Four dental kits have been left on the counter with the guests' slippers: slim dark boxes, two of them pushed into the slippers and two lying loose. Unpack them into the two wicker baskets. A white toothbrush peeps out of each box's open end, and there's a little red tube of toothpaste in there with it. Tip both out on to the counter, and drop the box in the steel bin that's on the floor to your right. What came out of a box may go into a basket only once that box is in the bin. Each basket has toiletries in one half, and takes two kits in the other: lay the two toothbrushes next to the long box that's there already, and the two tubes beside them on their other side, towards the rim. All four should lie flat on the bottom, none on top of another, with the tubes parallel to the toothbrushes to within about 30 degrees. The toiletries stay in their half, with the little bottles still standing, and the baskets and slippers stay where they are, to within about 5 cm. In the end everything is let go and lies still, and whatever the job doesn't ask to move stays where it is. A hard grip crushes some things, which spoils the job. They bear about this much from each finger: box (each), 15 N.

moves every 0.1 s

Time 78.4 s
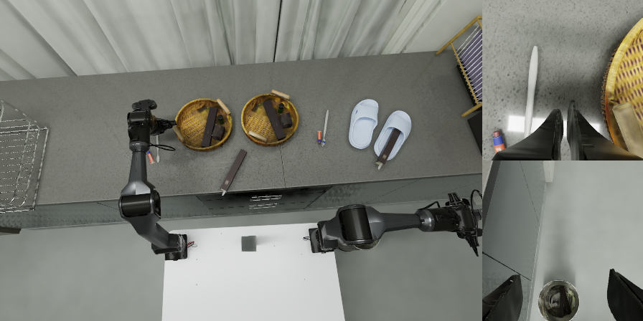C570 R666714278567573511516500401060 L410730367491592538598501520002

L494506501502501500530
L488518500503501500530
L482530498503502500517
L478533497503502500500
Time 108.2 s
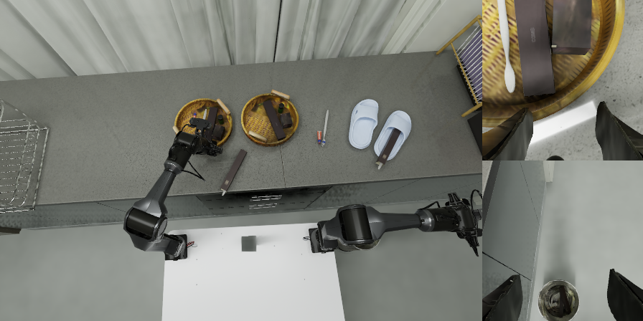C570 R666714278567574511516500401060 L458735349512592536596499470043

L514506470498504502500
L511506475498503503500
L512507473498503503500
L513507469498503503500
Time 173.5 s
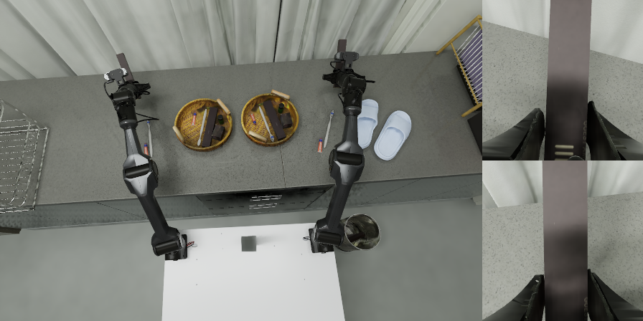C570 R589726426506565576600500493028 L378725412474565571594500535027

R532498492503507500500
R545494487505509500500
R555489482506512499500
R562487477507513499500
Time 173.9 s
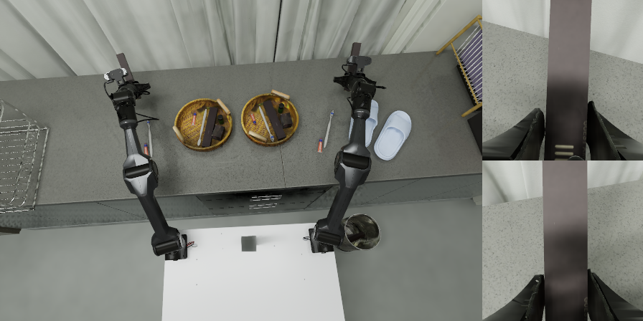C570 R603726422514562577599499483028 L378725412474565571594500535027

R566487470508515498500
R571488463509517498500
R574489455510518498500
R576490447510519497500
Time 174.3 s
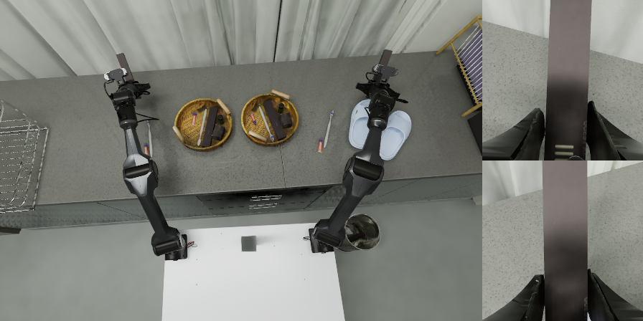C570 R625724409529556578594499465028 L378725412474565571594500535027

R576490438510520496500
R573491430511521495500
R568493422511522495500
R563495415510523494500
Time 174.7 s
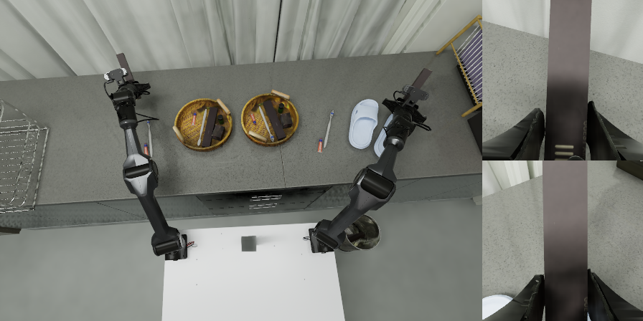C570 R649722386549547573583500444028 L378725412474565571594500535027

R556497409509523493500
R548499405509523492500
R539501402508523491500
R530503402507523491500
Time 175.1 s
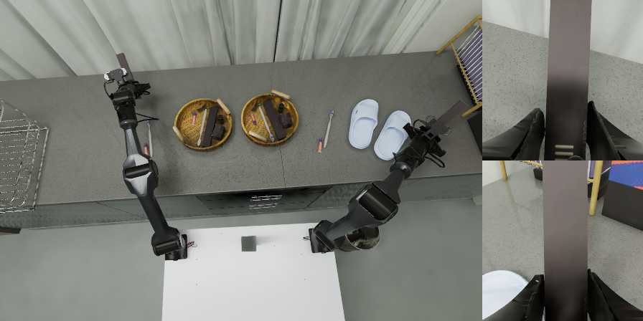C570 R664721354570535561566501424028 L378725412474565571594500535027

R520505402506522491500
R512507404505522491500
R504509408504521491500
R497511414504520491500
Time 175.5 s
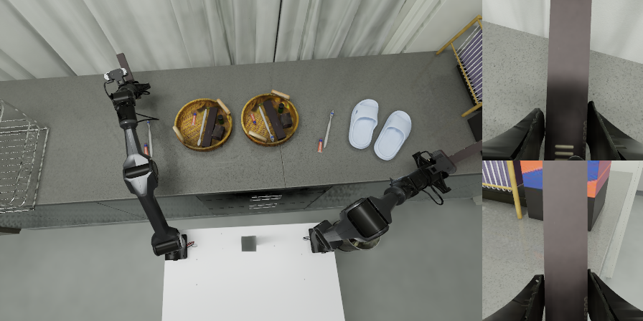C570 R667721323587524544545500411028 L378725412474565571594500535027

R492512421503518492500
R488513428502517493500
R486513437502516494500
R485513446500513495500
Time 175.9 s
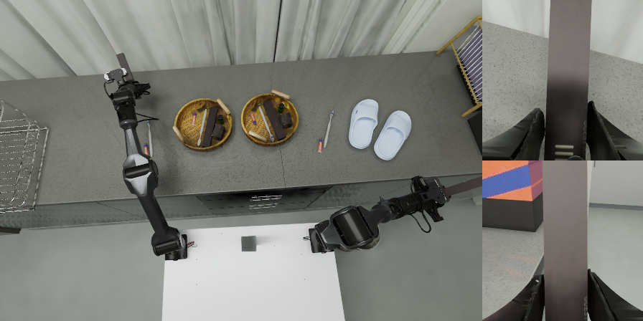C570 R662722299595514527527500404028 L378725412474565571594500535027

R486513455500512496500
R488514464500510497500
R491514474499507499500
R496513483499505500500
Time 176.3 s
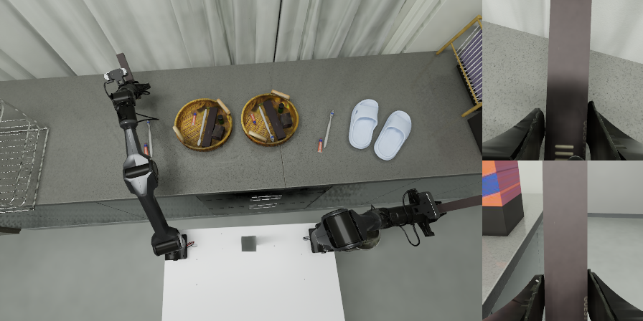C570 R656722287598508517517500402028 L378725412474565571594500535027

R501512492499502501500
R505512497
R506513499499501503500
R506513500499500503500
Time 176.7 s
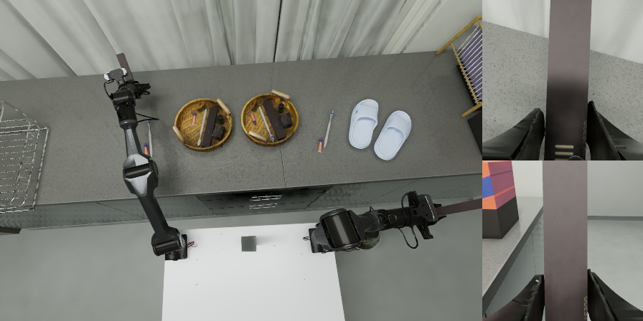C570 R656722285599507516516500401028 L378725412474565571594500535027

R506514501499500503500
R505512501499500503500
R503509501
R502505501
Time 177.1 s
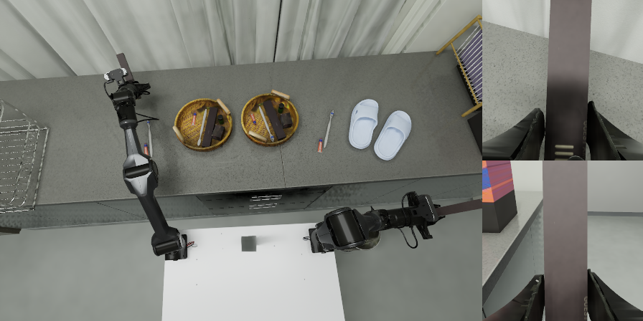C570 R657725285598510515515500401028 L378725412474565571594500535027

R501502501
hold
hold
hold
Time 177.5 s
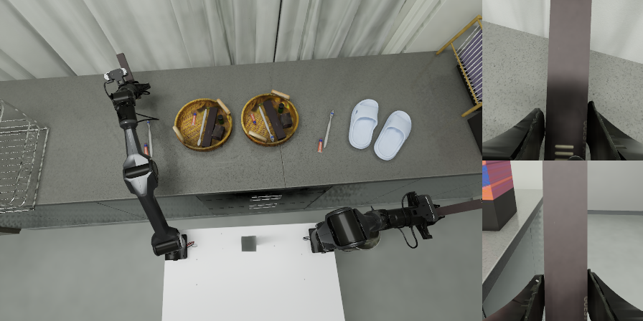C570 R657726285598510515515500401028 L378725412474565571594500535027

R500499501500500500533
R500499501500500500533
R500499501500500500521
hold
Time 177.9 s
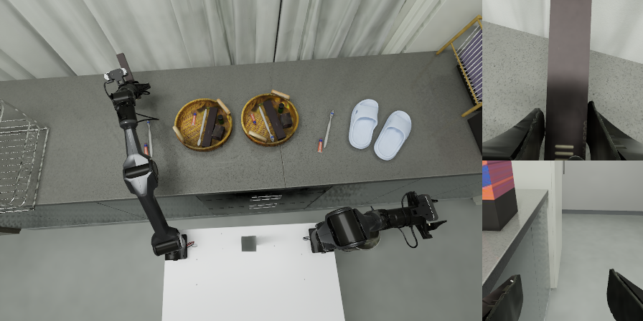C570 R657726286598510516516500401059 L378725412474565571594500535027

hold
hold
hold
hold
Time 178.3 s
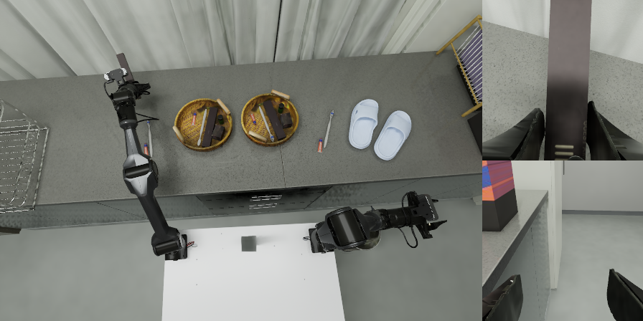C570 R657725286598510515515500401059 L378725412474565571594500535027

hold
hold
hold
hold
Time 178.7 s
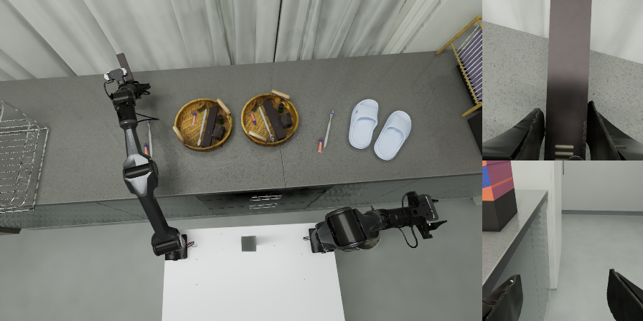C570 R657725286598510515515500401059 L378725412474565571594500535027

hold
L503498500
L510495501501502500500
L523490502503504501500
L539483502504508501500
L554473502507511502500
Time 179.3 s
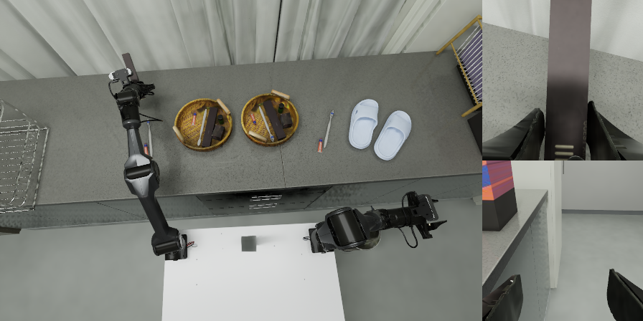C570 R657725286598510515515500401059 L385724412477565573595500531027

L566465500510513502500
L575462496511515502500
L583460490512517501500
L588460483513518501500
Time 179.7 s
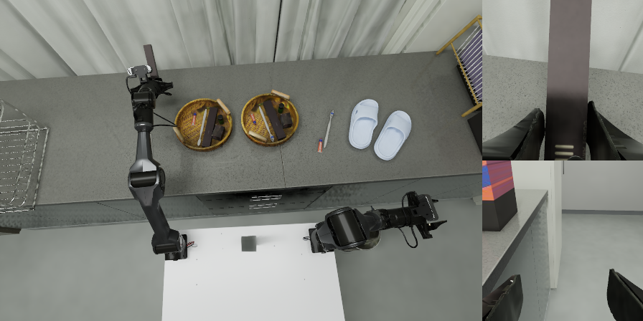C570 R657725286598510515515500401059 L409714411488557581599500514027

L592460475514519500500
L594462466515520499500
L593464458515521498500
L590467449515521497500
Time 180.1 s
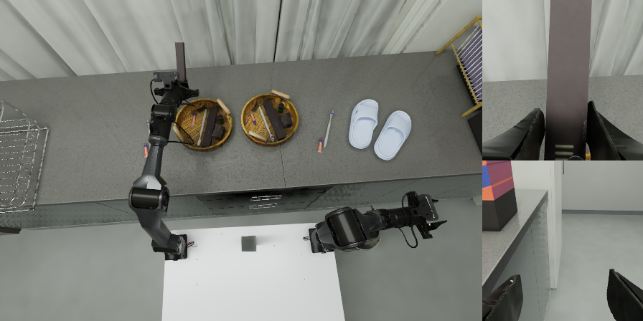C570 R657725286598510515515500401059 L439702400508545589600500492027

L585470442515521497500
L579475436515520496500
L571480432514520495500
L562486429514519494500
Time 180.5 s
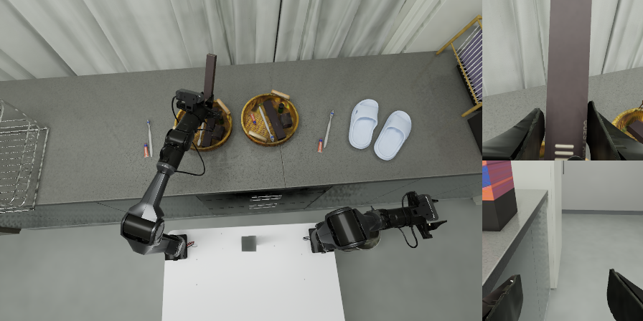C570 R657725286598510515515500401059 L465693378530530590595500468027

L553491429513518494500
L545495430512517494500
L537499434511516494500
L530503439510515494500
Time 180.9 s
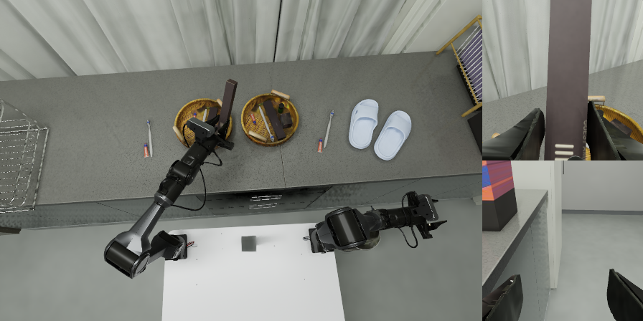C570 R657725286598510515515500401059 L479689352549515586587500450027

L524507445508514494500
L519510452507512495500
L515511460505510496500
L512512470504508497500
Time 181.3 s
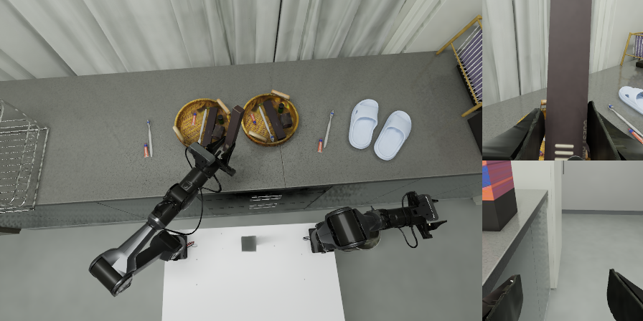C570 R657725286598510515515500401059 L484689334561504579579501439027

L510512480502506497500
L509512491501504498500
L509512500
L509511505
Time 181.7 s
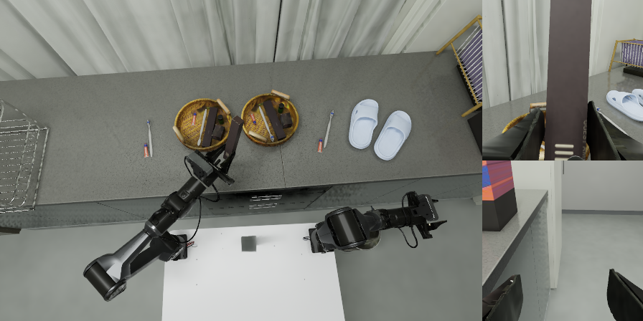C570 R657725286598510515515500401059 L484689328564500577577500436027

L510511507
L510512507
L510512507
L510512507
